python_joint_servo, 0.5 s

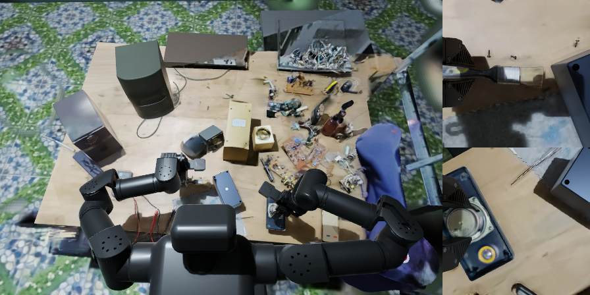R joints -98 -89 114 -146 -92 71 -17, 216 -293 70, 5 6 -100, 82 -57 1, 43. L joints -57 41 -83 -120 -25 80 -83, 363 125 29, 0 -1 -100, -100 0 0, 17. Camera -11 -50 1244, 41 0 -91, -1 -100 -1
right.servo_j([-1.709, -1.553, 1.998, -2.555, -1.609, 1.245, -0.297])
right.gripper.move(0.043)
left.servo_j([-0.999, 0.709, -1.442, -2.098, -0.436, 1.390, -1.452])
left.gripper.move(0.017)

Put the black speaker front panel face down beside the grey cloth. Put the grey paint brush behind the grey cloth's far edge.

right.servo_j([-1.660, -1.537, 2.044, -2.531, -1.523, 1.185, -0.282])
right.gripper.move(0.000)
left.servo_j([-0.980, 0.701, -1.437, -2.082, -0.437, 1.382, -1.432])
left.gripper.move(0.000)
